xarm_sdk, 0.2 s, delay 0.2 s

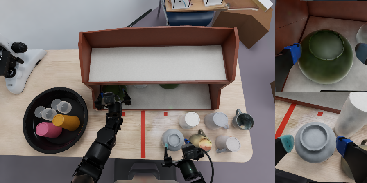R 134 -125 110, 77 18 -61, 24 -97 0, 76. L 380 164 79, 89 15 -42, 16 -99 0, 92. Camera 150 -3 850, 28 5 -96, 0 -100 -6
right.set_servo_cartesian([134.1, -124.7, 109.6, 179.6, -52.5, 13.9])
right.set_gripper_position(702)
left.set_servo_cartesian([379.9, 163.6, 78.7, -179.7, -65.1, 9.1])
left.set_gripper_position(846)

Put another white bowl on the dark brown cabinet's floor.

right.set_servo_cartesian([147.6, -121.8, 98.8, 179.4, -53.2, 14.1])
right.set_gripper_position(322)
left.set_servo_cartesian([343.2, 170.1, 119.5, -181.3, -66.5, 9.5])
left.set_gripper_position(850)
